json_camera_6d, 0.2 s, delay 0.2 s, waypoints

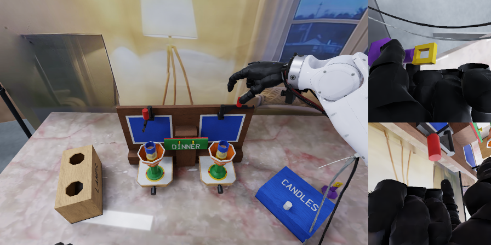R 160 -84 591, -66 67 33, 34 66 -67, 39, tips -21 -126 182, -18 -177 185, -18 -134 104, -4 -136 98, 14 -135 95. L -277 410 499, 18 93 33, -56 -18 81, 10, tips 19 142 190, 15 164 178, 1 131 108, 14 131 99, 30 132 94. Camera 723, 0 -71 -70
{"right": {"position": [0.160, -0.084, 0.591], "rotation": [0.667, 0.337, 0.665, 0.338, 0.659, -0.672], "gripper": 0.039, "thumb": [-0.021, -0.126, 0.182], "index": [-0.018, -0.177, 0.185], "middle": [-0.018, -0.134, 0.104], "ring": [-0.004, -0.136, 0.098], "little": [0.014, -0.135, 0.095]}, "left": {"position": [-0.277, 0.410, 0.499], "rotation": [-0.811, 0.331, -0.482, -0.556, -0.183, 0.811], "gripper": 0.010, "thumb": [0.019, 0.142, 0.190], "index": [0.015, 0.164, 0.178], "middle": [0.001, 0.131, 0.108], "ring": [0.014, 0.131, 0.099], "little": [0.030, 0.132, 0.094]}}

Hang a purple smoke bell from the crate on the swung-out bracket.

{"right": {"position": [0.161, -0.084, 0.590], "rotation": [0.668, 0.336, 0.664, 0.337, 0.658, -0.673], "gripper": 0.039, "thumb": [-0.021, -0.125, 0.182], "index": [-0.018, -0.177, 0.185], "middle": [-0.018, -0.134, 0.104], "ring": [-0.004, -0.136, 0.098], "little": [0.014, -0.135, 0.095]}, "left": {"position": [-0.227, 0.431, 0.492], "rotation": [-0.872, 0.273, -0.406, -0.438, -0.067, 0.896], "gripper": 0.000, "thumb": [0.019, 0.142, 0.190], "index": [0.015, 0.165, 0.178], "middle": [0.001, 0.131, 0.108], "ring": [0.014, 0.131, 0.099], "little": [0.030, 0.132, 0.094]}}
